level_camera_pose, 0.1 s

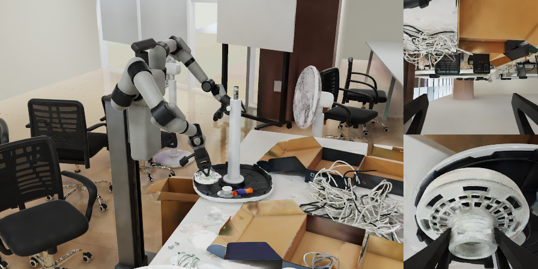R 23 849 1797, 27 96 4, -13 0 99, 43. L 216 656 2127, 75 57 -33, 41 0 91, 89. Camera 965, 0 34 94, 100 0 0
R506712699527596504487500599043 L554664782575557467541500591089

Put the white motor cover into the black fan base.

R507716707527596506478500598000 L554664782575557466541500591090
